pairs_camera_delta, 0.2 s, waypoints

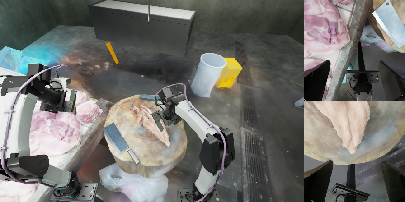R 89 146 793, -14 46 88, 88 -35 32, 87. L -412 48 656, -1 26 97, 100 6 -1, 87. Camera 825, 2 -68 -73

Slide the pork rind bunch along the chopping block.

R: position x=-9 y=+11 z=+8 rotation rx=-1.5 ry=-2.4 rz=-1.8
